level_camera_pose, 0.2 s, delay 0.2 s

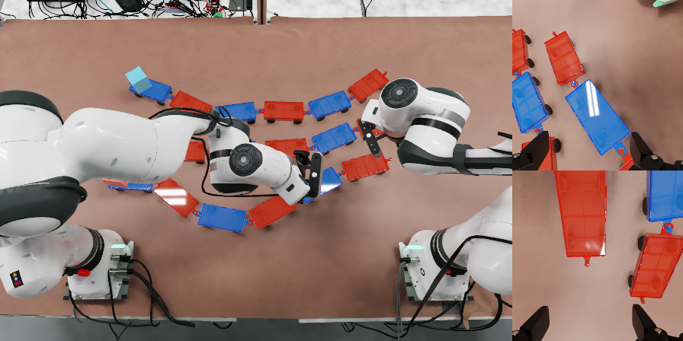R 431 871 411, 38 92 12, -28 -1 96, 89. L 147 872 289, 51 85 15, -14 25 -96, 89. Camera 1041, -1 94 34, 100 1 0
R608718353538592512472499596089 L537718322551585515486525404089

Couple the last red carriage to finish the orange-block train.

R608716350534593509471501596089 L536716322551585515485526405089
